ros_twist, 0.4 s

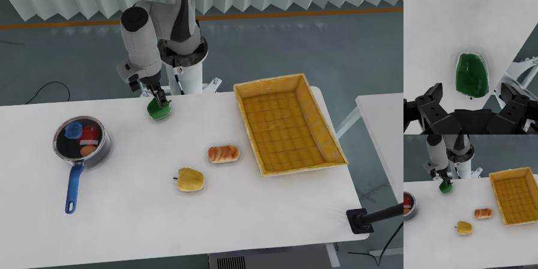R 354 -136 110, 0 0 -100, -91 -42 0, 85. Camera 926 -50 882, -45 6 -89, 14 99 0

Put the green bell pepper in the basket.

twist: {linear: {x: -0.003, y: -0.001, z: -0.074}, angular: {x: 0.01, y: 0.03, z: -0.11}}
gripper: {position: 0.085}
